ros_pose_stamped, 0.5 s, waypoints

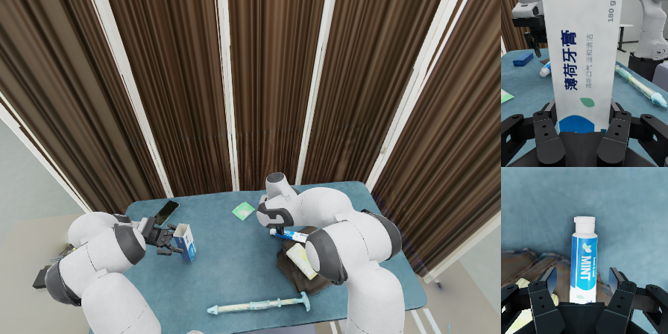R 570 -123 85, -6 -16 -98, 95 -31 -1, 62. L 478 323 132, -15 -95 -26, -99 16 -2, 55. Camera -77 33 1138, 71 -1 -71, -3 -100 -1
right_pose: {position: {x: 0.5702, y: -0.1231, z: 0.0853}, orientation: {x: 0.807, y: 0.585, z: -0.073, w: 0.047}}
right_gripper: {position: 0.0620}
left_pose: {position: {x: 0.4777, y: 0.3232, z: 0.1317}, orientation: {x: 0.510, y: -0.607, z: 0.402, w: 0.458}}
left_gripper: {position: 0.0553}

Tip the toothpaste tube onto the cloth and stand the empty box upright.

right_pose: {position: {x: 0.5744, y: -0.1224, z: 0.0339}, orientation: {x: 0.808, y: 0.582, z: -0.072, w: 0.047}}
right_gripper: {position: 0.0624}
left_pose: {position: {x: 0.4808, y: 0.3252, z: 0.1125}, orientation: {x: 0.506, y: -0.596, z: 0.401, w: 0.477}}
left_gripper: {position: 0.0551}
